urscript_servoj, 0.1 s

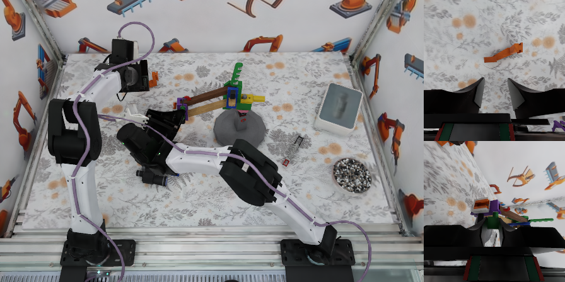R joints 65 139 105 5 77 -40, 381 90 141, 96 -25 -10, 0 -37 93, 27. L joints -7 123 97 -24 -6 -7, 539 249 77, 65 1 -76, 5 -100 3, 57. Camera -177 -3 948, 50 -1 -87, 0 -100 1
servoj([1.1363, 2.4225, 1.8369, 0.0825, 1.3515, -0.6981]) # right
rq_move(180) # right
servoj([-0.1266, 2.1471, 1.6939, -0.4191, -0.1052, -0.1199]) # left
rq_move(97) # left

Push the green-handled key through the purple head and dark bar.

servoj([1.1522, 2.4695, 1.7508, 0.4629, 1.3974, -1.2066]) # right
rq_move(255) # right
servoj([-0.1224, 2.1542, 1.7045, -0.3621, -0.1638, -0.1285]) # left
rq_move(96) # left
